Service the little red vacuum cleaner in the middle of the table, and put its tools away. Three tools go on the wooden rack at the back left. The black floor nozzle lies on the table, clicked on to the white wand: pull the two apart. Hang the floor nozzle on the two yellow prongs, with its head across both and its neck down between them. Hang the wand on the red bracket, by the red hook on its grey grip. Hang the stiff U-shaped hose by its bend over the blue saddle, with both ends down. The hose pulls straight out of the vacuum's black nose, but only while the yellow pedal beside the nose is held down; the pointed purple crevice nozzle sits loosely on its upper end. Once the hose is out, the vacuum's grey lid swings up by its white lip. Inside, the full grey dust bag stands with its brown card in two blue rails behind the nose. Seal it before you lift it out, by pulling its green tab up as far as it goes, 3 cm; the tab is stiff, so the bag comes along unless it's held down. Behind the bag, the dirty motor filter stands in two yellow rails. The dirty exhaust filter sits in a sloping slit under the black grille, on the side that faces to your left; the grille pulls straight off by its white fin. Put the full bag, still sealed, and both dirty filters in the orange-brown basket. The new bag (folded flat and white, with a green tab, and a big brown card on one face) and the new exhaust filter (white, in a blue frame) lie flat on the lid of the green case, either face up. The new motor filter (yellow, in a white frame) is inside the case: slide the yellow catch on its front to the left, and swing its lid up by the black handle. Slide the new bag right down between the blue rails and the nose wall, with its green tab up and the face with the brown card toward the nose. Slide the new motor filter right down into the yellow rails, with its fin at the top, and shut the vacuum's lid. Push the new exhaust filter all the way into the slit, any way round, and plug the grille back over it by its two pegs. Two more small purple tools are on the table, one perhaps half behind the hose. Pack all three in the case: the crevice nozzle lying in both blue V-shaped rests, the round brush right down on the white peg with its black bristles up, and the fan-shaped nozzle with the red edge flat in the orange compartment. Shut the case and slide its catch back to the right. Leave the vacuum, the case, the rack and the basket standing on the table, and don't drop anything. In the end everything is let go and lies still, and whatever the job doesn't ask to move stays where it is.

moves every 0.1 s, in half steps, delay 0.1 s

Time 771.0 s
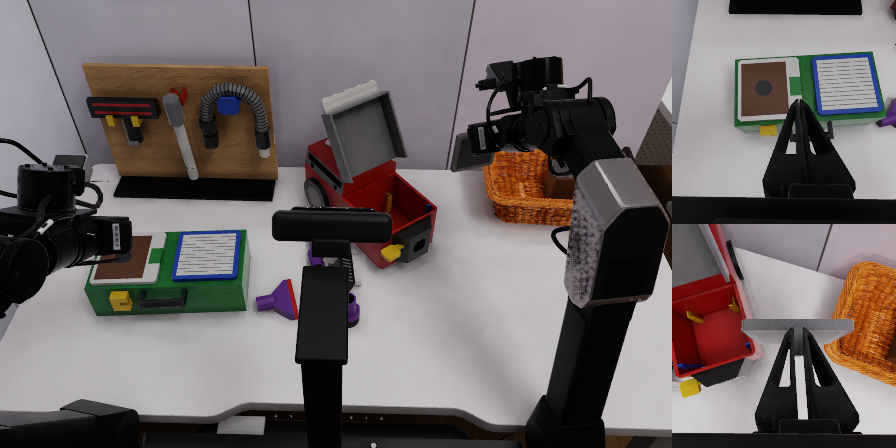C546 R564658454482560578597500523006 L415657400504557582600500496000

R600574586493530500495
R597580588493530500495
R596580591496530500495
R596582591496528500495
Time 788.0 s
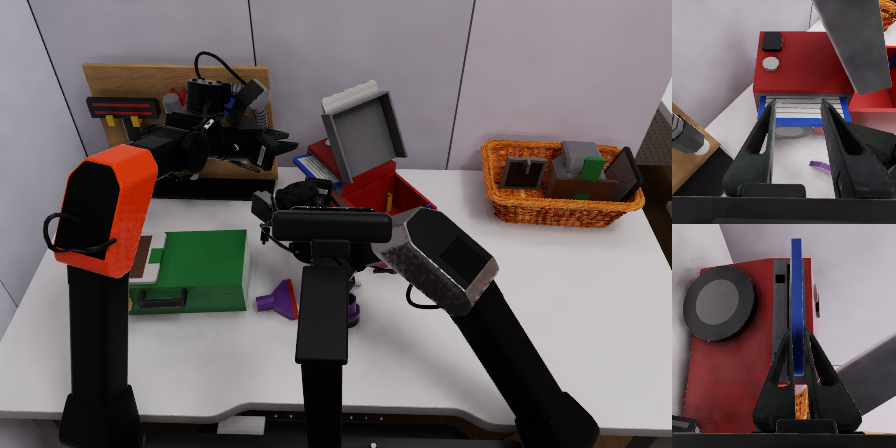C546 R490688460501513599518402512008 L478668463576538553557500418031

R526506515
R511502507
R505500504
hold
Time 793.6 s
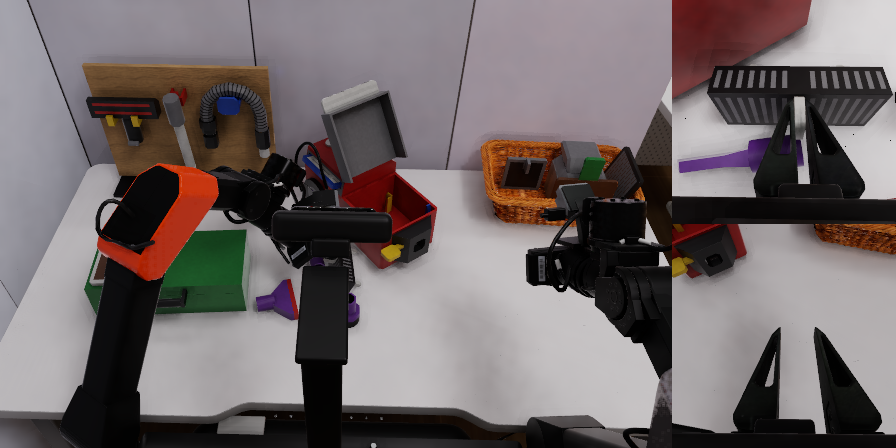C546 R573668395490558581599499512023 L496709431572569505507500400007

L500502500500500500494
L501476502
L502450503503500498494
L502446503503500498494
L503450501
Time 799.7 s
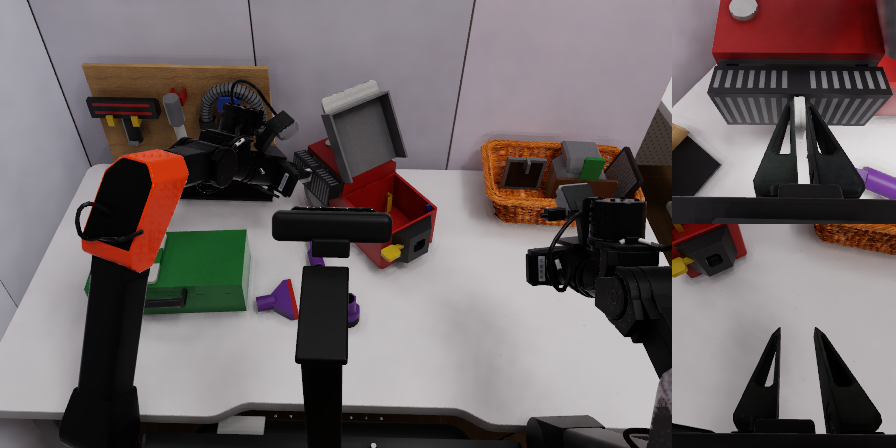C546 R573668395490558581599499512023 L485688465571552547556499417007

L510504505
L507500503
L507498503
L507498503
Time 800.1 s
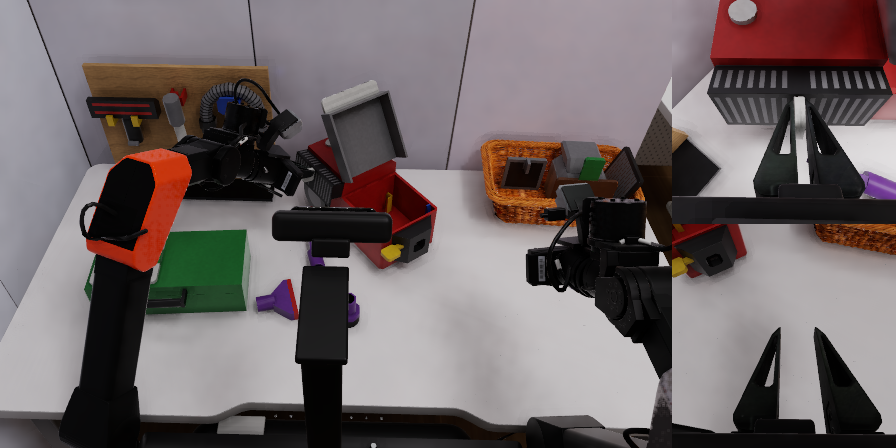C546 R573668395490558581599499512023 L486688465571552547556499417007

L507498503
L507498503
L506498501
L504498502
L505498504
L504498502
L504498502
L504498502
L504498502
R482494532505484490500 L498492501503500501522
R464490563510468478500 L490486499504500500522
R438490593515454467500 L468476482503500501516
R422494605519448462500 L444472467
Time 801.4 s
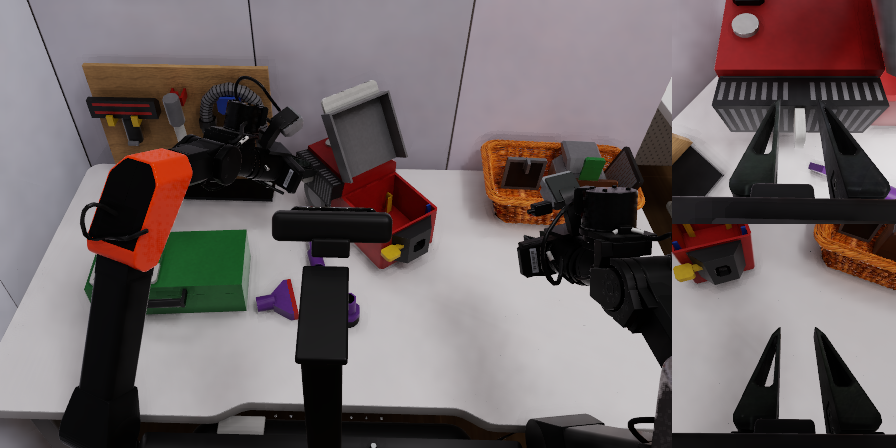C546 R567664404482551584594483531023 L486686465571551548555501417027

R405498604523448462505 L412468453496502512505
R396504598523450462505 L391472445495506519505
R385510583526450463500 L373482443495508529509
R379516575527452464500 L365490442493510535507
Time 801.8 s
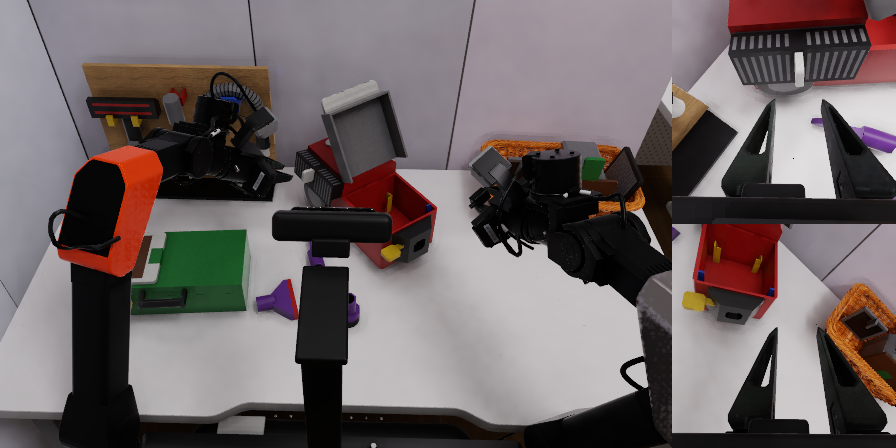C546 R547660421464540584569450553027 L468683456567560544550507413034

R373524560527456464500 L364498441490512537510
R367526552528458466500 L363500442490512537507
R361536534528458469500 L363504439491510539510
R363546522529462470500 L364504441491510539507
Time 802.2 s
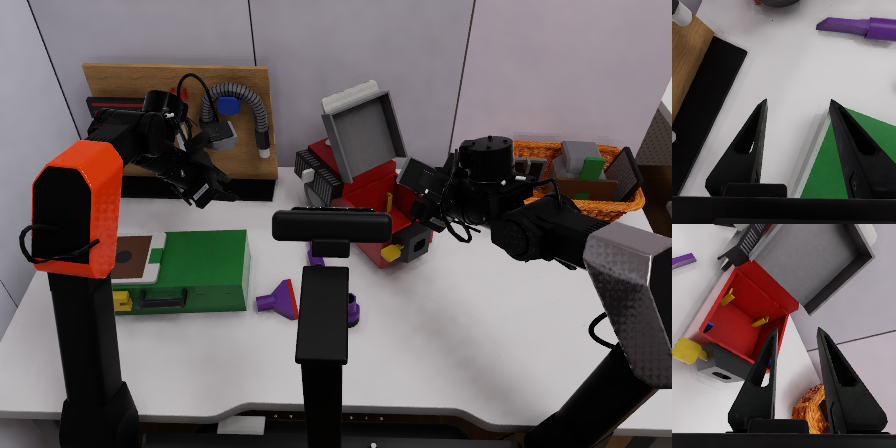C546 R523661430447530579537424554027 L444684445553578534536516408047

R363560507530464472500 L367504437490510537510
R366568501530466472500 L367504437488510538507
R373586489528468473500 L366506435488510538500
R377596484527468476500 L368504436490510537500
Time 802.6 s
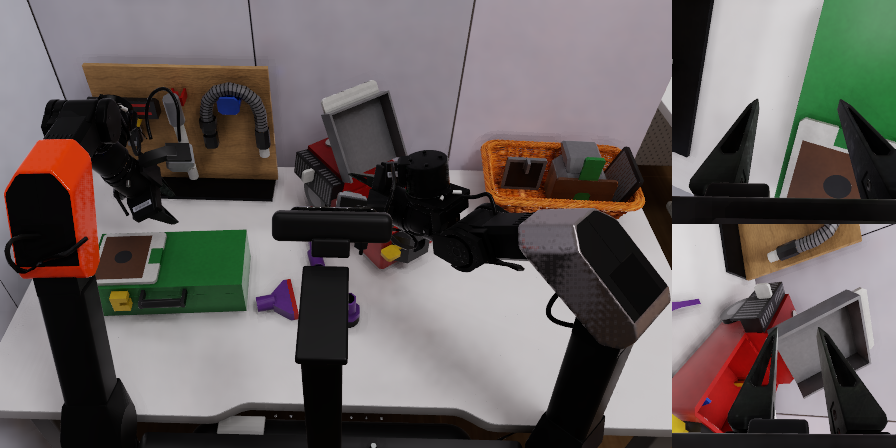C546 R497666430433519571512408536027 L419685435533591526520520404056

R389612473526470474500 L370506430487510536500
R396620468526474477500 L372506427487510536500
R412630453524476478500 L391506438488508531500
R425636443525476480500 L412508449489506524500
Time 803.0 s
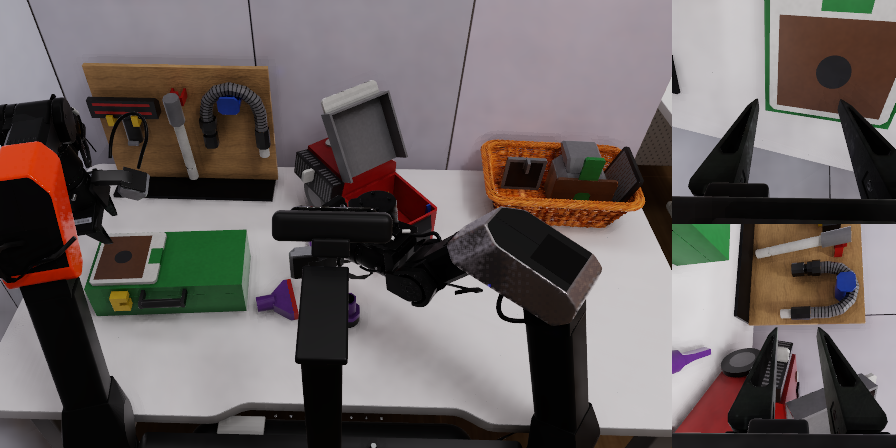C546 R475683422421511561494401511027 L393686425508598519504519402056

R448618443522480482500 L453506466493502511500
R466596448518486487500 L484504477494498501500
R485562472509494492500 L497500483
R495534489 L499500484
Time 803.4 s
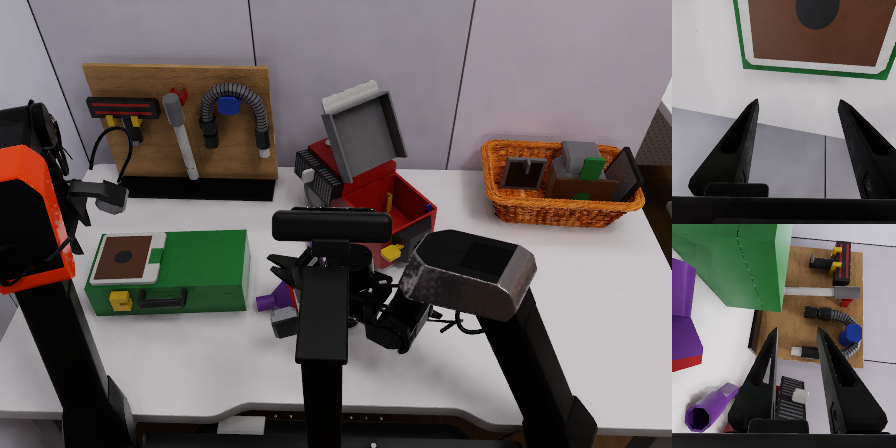C546 R468697414417510555487401499027 L389687423505598517503517402056

R503516501 L500500486
R504508502 L500500486
R504506502 L500500488
R503504501 L499498494
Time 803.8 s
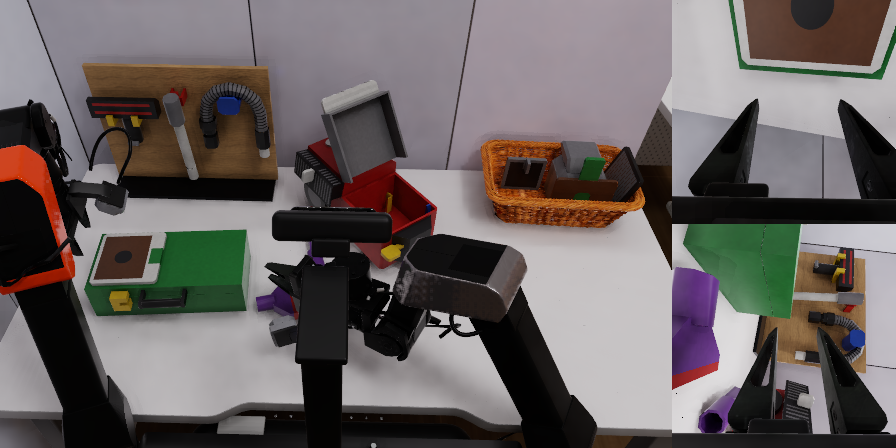C546 R468698414417510555487401499027 L389687422506598517503516401056

L500500496
hold
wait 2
L507524503489502497500
L513548506477502493500
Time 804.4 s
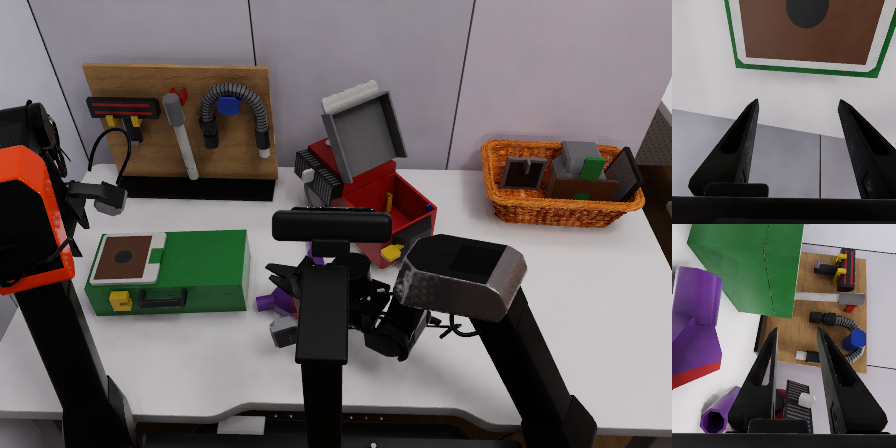C546 R469698414417511555486401499027 L389688421507599513503513401056

L515560505473502491500
L512562504476502491500
L508542502486500497500
L506526501
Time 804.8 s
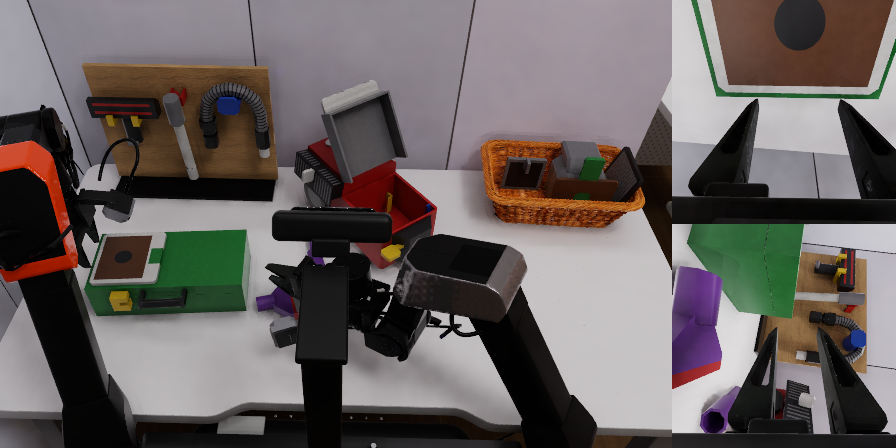C546 R469698414417511555486401499027 L391697421511599501503500400056

L517512501
L532506502
L553502502
L566500504
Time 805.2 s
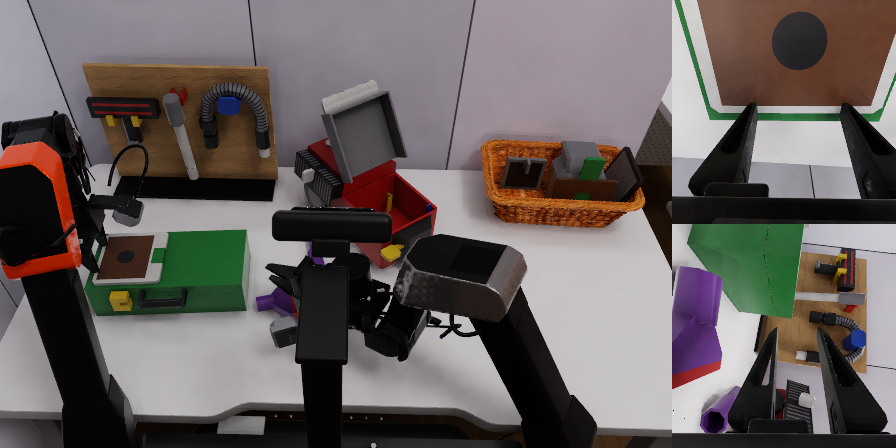C546 R469698414417511555486401499027 L395699421511599499504499400056

L575498503
L579498503
L580498504
L579500503
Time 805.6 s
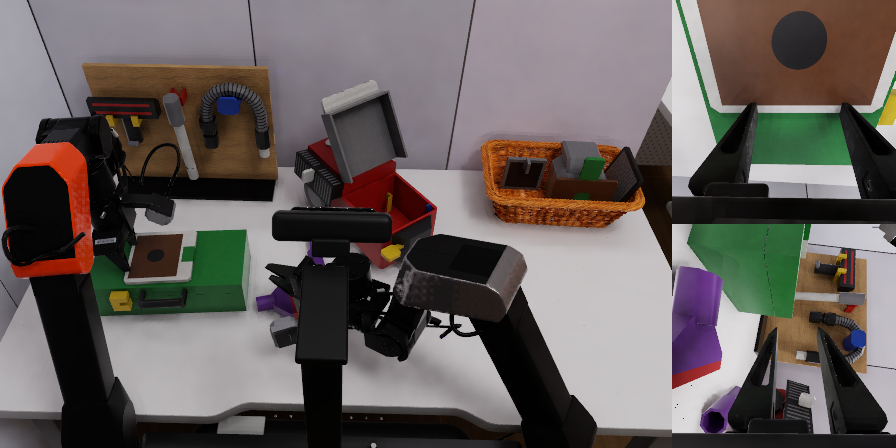C546 R469698414417511555486401499027 L410699422511599499505499400056

L579504505
L580506507
L580504507
L580504504
